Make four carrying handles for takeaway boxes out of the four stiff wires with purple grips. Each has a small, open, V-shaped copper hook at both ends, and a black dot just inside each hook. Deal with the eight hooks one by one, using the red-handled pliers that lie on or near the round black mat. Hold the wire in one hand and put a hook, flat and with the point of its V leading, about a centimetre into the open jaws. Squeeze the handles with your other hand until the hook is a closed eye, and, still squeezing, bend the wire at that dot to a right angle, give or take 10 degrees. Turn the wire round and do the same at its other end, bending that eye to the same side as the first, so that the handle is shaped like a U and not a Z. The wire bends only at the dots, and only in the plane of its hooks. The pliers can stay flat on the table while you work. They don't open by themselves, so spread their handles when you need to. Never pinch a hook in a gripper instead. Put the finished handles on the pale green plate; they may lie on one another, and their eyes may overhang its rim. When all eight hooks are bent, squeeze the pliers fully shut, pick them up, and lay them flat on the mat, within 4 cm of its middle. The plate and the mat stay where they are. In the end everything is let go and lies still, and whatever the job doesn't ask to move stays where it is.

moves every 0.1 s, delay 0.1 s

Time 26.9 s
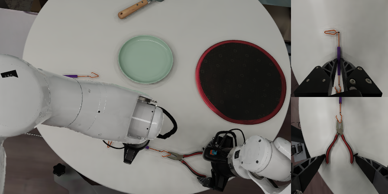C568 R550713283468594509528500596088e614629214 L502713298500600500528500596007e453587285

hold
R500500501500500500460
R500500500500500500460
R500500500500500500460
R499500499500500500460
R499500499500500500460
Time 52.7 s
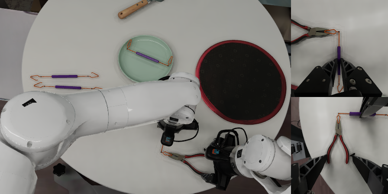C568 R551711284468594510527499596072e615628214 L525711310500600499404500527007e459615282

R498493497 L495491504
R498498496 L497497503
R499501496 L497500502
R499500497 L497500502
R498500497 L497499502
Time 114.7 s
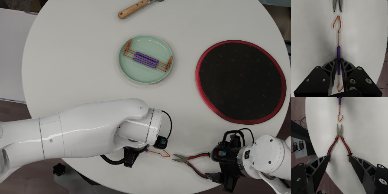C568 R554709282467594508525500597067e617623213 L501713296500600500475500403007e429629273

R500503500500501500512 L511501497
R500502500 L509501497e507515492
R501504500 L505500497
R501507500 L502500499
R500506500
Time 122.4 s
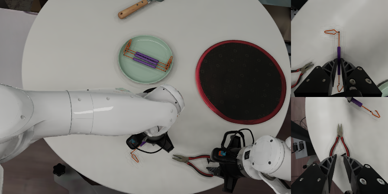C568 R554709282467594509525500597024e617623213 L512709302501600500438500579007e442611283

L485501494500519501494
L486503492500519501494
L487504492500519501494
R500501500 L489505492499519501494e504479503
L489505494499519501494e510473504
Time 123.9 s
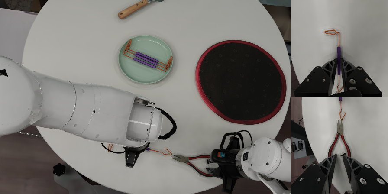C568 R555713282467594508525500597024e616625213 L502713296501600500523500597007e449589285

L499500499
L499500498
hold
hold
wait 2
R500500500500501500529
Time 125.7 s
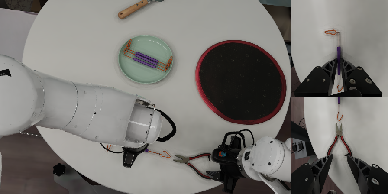C568 R554710282467594509526500597044e617623213 L501713296500600500526500597007e450588285

hold
hold
hold
R500500500500499500540 L504500499
R500501500500499500540 L507501498
R501502500500499500530 L511500498
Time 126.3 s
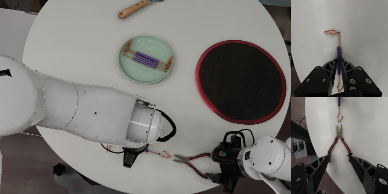C568 R554709282467594509525500597067e617622213 L502713296500600500526500597007e451588285

R501502500500499500512 L511500498
L508500498
R500504500 L504500499
R500507500
R500506500
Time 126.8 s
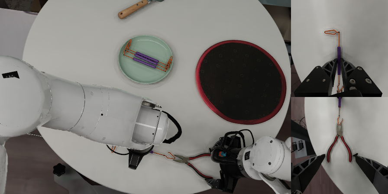C568 R555710282467594508525500597088e617623213 L505713295500600500526500597007e453589285

R500506500
R500507500
R500506500
R500502501
hold
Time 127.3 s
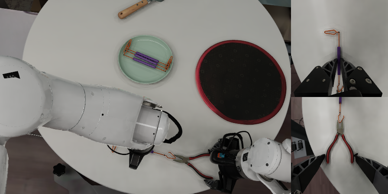C568 R555713282467594508525500597088e616625213 L505713295500600500526500597007e453589285

hold
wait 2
R500500500500499500460
R500500500500499500460
R500500500500500500460
R499500500500500500460
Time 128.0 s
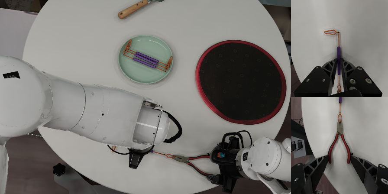C568 R555713282467594508524500597062e616625213 L505713295500600500526500597007e453589285

R499500500500500500460
R499500500500500500460
L499500494500492500494
L498500489500484500494
L499500486499481499494
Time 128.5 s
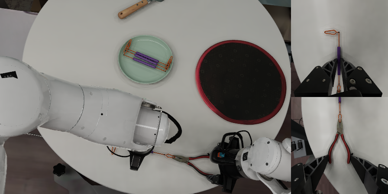C568 R555713282468594508524500597062e616625213 L505713294499600501518499598007e452590285

L499500486499481499494
L501500486500481500494e496503500
L501500486500481500494e503498500
L502500487500482500494
L503500487500481500494
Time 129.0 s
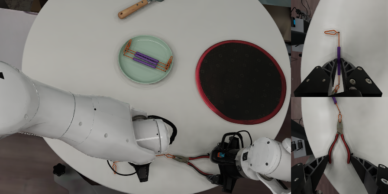C568 R555713282468594508524500597062e616625213 L505713287499600501481499598007e447594285

L504500487500481499494
L505500487500481499494e503501500
L506499488499481500494e505501500
L506499489500482500494
L508500489500482500494
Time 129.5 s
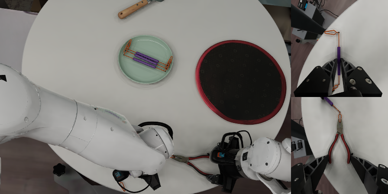C568 R555713282468594508524500597062e616625213 L507713281500600500447500585007e447596285

L508500489500482500494
L509500490500482500494
L510500490500482500494
L511500491499481500494
L511500491499481500494
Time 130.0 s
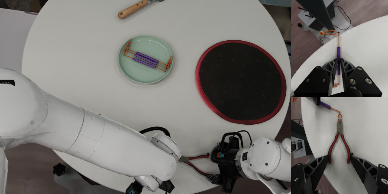C568 R555713282468594509524500597062e616625213 L511713276500600500421499561007e449601285

L507500495500490500494
L506500497500492500494e499510499
L508500496500488499494e499512498
L508500496500488499494
L507500497500489500494
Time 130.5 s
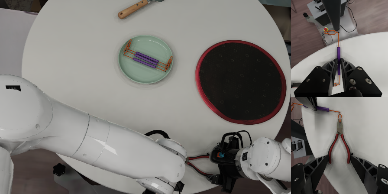C568 R555713282467594508524500597062e616625213 L515713273500600500409500541007e450606285

L508500497499490500494
L508500498499490500494
L506500498500491500494
L503500499500496500494
hold
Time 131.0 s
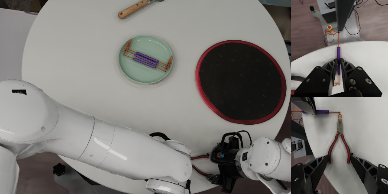C568 R555713282467594508524500597062e616625213 L518713272500600500403500524007e451609284

hold
hold
R500500500500500500514 L501499501
R500500500500500500512 L501499502
R500500500500500500509 L500498503
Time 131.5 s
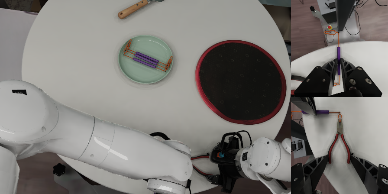C568 R555713282467594508524500597067e616625213 L519713272500600500403500524007e451609284

L497497503
L495492503
L494488503
L485483506
L476480508
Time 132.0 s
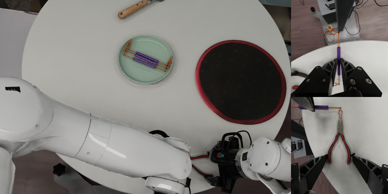C568 R554713282467594508524500597072e616625213 L517709272500600499403500524007e449606284

L478484518501495499494
L485490525502491498494
L492495530502488497494
L496498532502486496494
L497499535503485496494e484508496
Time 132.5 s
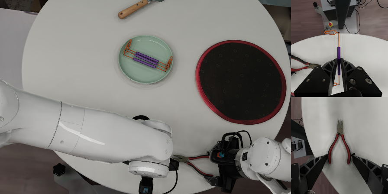C568 R554713282467594508524500597072e616625213 L510704282504600502401503512007e438602284

L497500534502485496494e485509496
L496501533502485496494
L496500534502486496494
L497500533502486496494
L497500534502485496494
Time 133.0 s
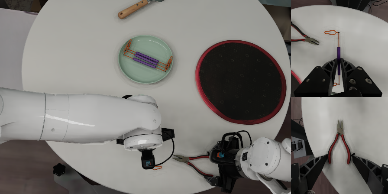C568 R554713282467594508524500597072e616625213 L510703299510599507402511487007e433605283

L497501532502485496494
L496500533502485496494
L496500533502486496494
L496500534502486496494e498512497
L497501533502486496494e499513497
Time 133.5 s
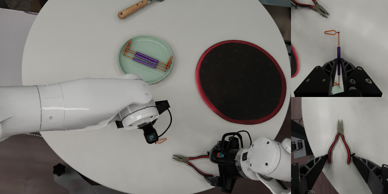C568 R554713282467594508524500597072e616625213 L509703316515598515409520463007e432608282

L496501533502485496494
L497500533502485496494
L498500532502486496494
L499500531502486496494
L498500531502486496494
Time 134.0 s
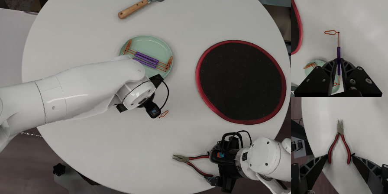C568 R554713282467594508524500597072e616625213 L508703333518596523424528441007e433612281

L499500532502487496494
L498501532502486497494
L499500532502486496494
L499500531502486496494
L498500531501486496494
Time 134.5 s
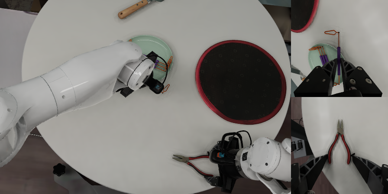C568 R554713282467594508524500597072e616625213 L507703349518593531443536426007e439616281

L500500527501488496494
L500500519501492498494
L499504514501494499494
L499506513501494498494e512509497
L499506511501495498494e511509497
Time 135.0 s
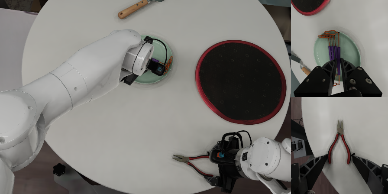C568 R554713282467594508524500597072e616625213 L506704361517592536459540418007e446618281

L500504506500497499494
L500504503
L500506501
L499508500
L499508500
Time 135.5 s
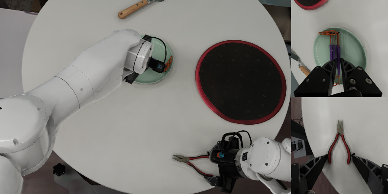C568 R554713282467594508524500597072e616625213 L507707363517591537462541417007e450621280

L499508500
L499505500
L499503500
L498501501
hold
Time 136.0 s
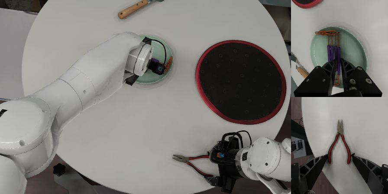C568 R554713282467594508524500597072e616625213 L507709363517591537463541417007e452622280

hold
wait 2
R500500500500500500460 L499500501500500500520
R500500500500500500460 L499500501500500500520
R501500500500500500460 L500499500500500500513
R500500500500500500460
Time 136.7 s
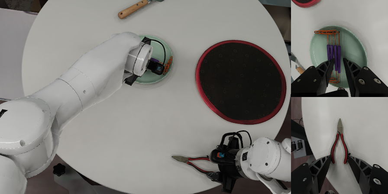C568 R554713282467594508524500597048e616625213 L506709363517591537462540417024e452622280

R500500500500500500460
R501500500500500500460
hold
L499496499
L498492497
R500496500 L497482494
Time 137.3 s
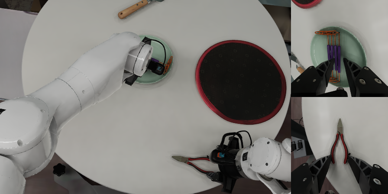C568 R555713282467594508524500597048e616624213 L506708362517591537462540417025e450621280

R500492500 L496474492
R500480500 L497468493
R500471500 L497467495
R503469505 L498466496
R505472508500501500490 L498465496
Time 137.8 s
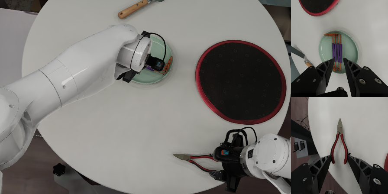C568 R555704282467594508524500597048e618620214 L505694359517592537462540417025e440615282

R512483517500504500490 L498470496
R517493524500505500490 L499476497
R520498528501506500490 L499488498
R520499530501506500490 L500495500
R520500529500506500490
